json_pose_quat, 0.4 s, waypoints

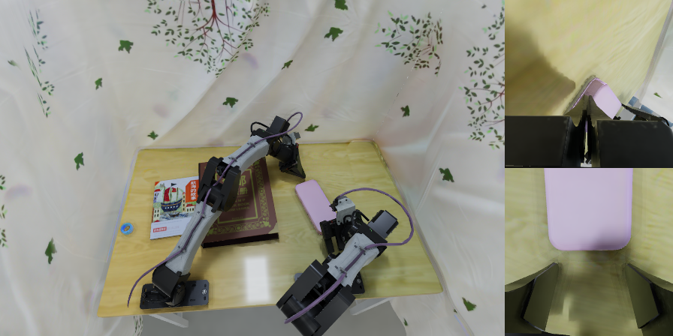R 144 -283 26, 63 19 -75, 28 -96 -1, 80. L 385 -212 35, -11 -75 -66, -18 -63 75, 0. Camera -169 -17 908, 56 -1 -83, -6 -100 -3
{"right": {"position": [0.144, -0.283, 0.026], "rotation": [0.056, -0.926, -0.129, -0.350], "gripper": 0.080}, "left": {"position": [0.385, -0.212, 0.035], "rotation": [0.414, 0.904, -0.107, -0.013], "gripper": 0.000}}

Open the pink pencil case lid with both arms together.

{"right": {"position": [0.147, -0.284, 0.028], "rotation": [0.055, -0.922, -0.134, -0.360]}, "left": {"position": [0.384, -0.212, 0.035], "rotation": [0.413, 0.905, -0.106, -0.016]}}
